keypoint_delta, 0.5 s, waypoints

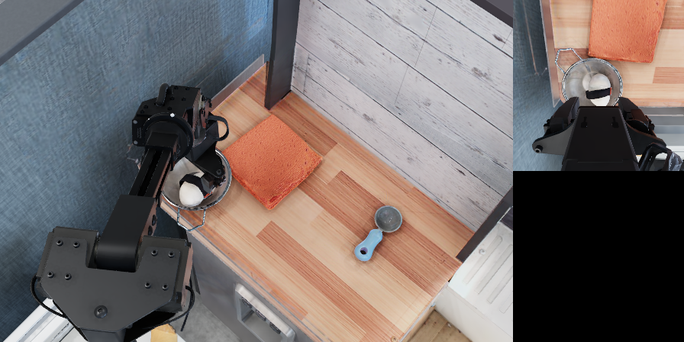R -78 772 366, -1 100 1, 75 2 -67, 49. Camera 853, 0 91 42, 100 0 0

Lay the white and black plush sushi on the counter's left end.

R495516501498501497500500499
